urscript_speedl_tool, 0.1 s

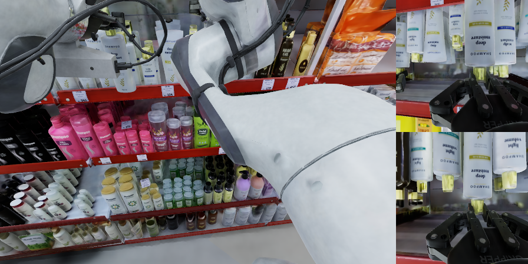R 45 130 629, 1 33 94, -100 -2 2, 21. L -206 131 522, 6 34 94, -100 0 7, 21. Camera 982, 0 67 74, 100 0 0

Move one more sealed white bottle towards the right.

speedl(in_tool([0.035, -0.022, -0.097, 0.00, 0.00, 0.00]), a=5) # right
rq_move(255) # right
speedl(in_tool([0.000, 0.000, 0.000, 0.00, 0.00, 0.00]), a=5) # left
rq_move(254) # left
